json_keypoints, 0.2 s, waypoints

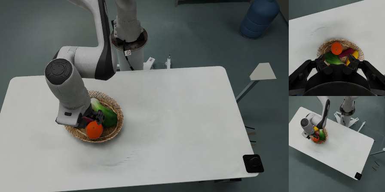R 576 -301 162, 2 -2 -100, -45 -89 1, 85. Camera 905 -168 887, -45 14 -88, 28 96 1
{"arm": {"points": [573.9, -298.2, 282.4, 599.5, -254.3, 161.7, 552.6, -348.0, 163.1]}}

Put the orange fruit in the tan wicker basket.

{"arm": {"points": [537.2, -280.2, 310.0, 559.8, -232.2, 190.3, 514.6, -326.7, 189.7]}}
